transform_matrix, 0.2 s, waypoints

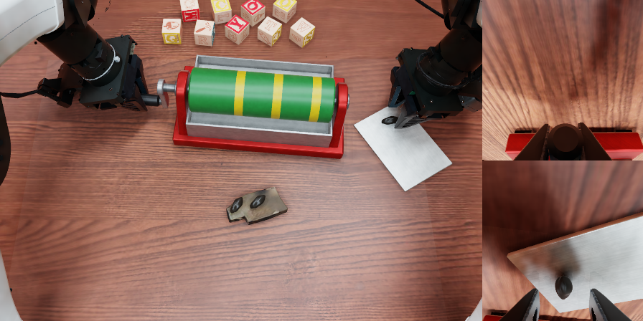R 392 -235 33, -5 30 -95, -99 -17 0, 33. L 414 153 39, 0 -39 -92, 99 -10 4, 18. Camera -2 2 715, 42 0 -91, 0 -100 0
right matrix: 0.156 -0.986 -0.054 0.392 -0.939 -0.165 0.301 -0.235 -0.306 0.004 -0.952 0.033; gripper: 0.033
left matrix: 0.102 0.995 -0.003 0.414 0.917 -0.095 -0.388 0.153 -0.386 0.036 -0.922 0.039; gripper: 0.018

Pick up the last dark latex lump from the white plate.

right matrix: 0.153 -0.986 -0.071 0.393 -0.939 -0.167 0.302 -0.231 -0.310 0.021 -0.951 0.023
left matrix: 0.074 0.996 -0.047 0.401 0.922 -0.087 -0.377 0.155 -0.380 -0.016 -0.925 0.028; gripper: 0.014
